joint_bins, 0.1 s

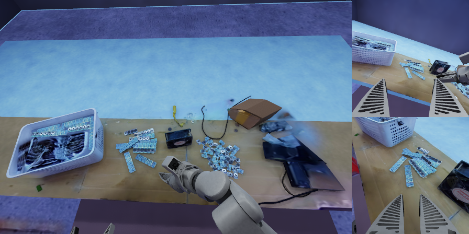R joints -35 -22 -43 -105 15 -73 30, 559 75 68, 33 52 -79, 86 -51 2, 41. L joints 141 -16 -10 -167 -17 32 -11, 348 262 189, 92 0 -40, 12 -95 29, 119. Camera 394 -9 759, 52 6 -85, 4 -100 -4

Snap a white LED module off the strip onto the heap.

141 137 116 148 126 130 134 87 128 128 128 128 128 128 128 252
